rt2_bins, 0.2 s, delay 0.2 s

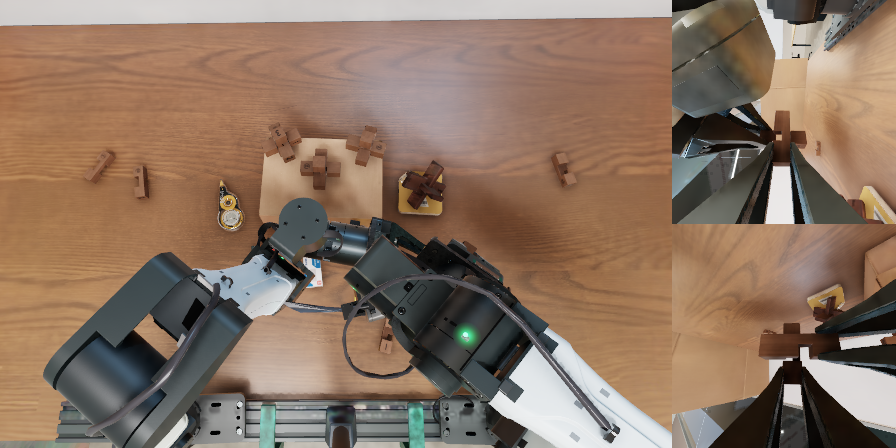R 232 -159 196, 53 -41 -75, 61 79 0, 17. L 230 -119 168, -19 -98 -1, -1 1 -100, 17. Camera 145 4 705, 25 1 -97, 0 -100 -1

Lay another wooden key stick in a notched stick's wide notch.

0 127 129 128 127 129 129 255 128 128 128 128 128 128 255
